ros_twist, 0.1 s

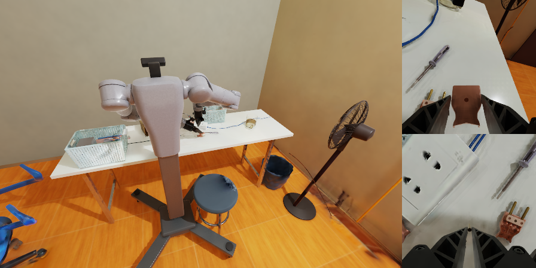R 355 -294 68, 0 0 -100, -96 -28 0, 4. L 254 -288 60, -17 -83 -53, -95 0 31, 33. Camera -785 19 783, 79 -24 -56, -28 -96 0

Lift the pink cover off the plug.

right_twist: {linear: {x: 0.015, y: 0.051, z: -0.012}, angular: {x: -0.02, y: 0.01, z: 0.65}}
right_gripper: {position: 0.002}
left_twist: {linear: {x: -0.076, y: -0.010, z: 0.054}, angular: {x: -0.04, y: 0.64, z: 0.19}}
left_gripper: {position: 0.026}
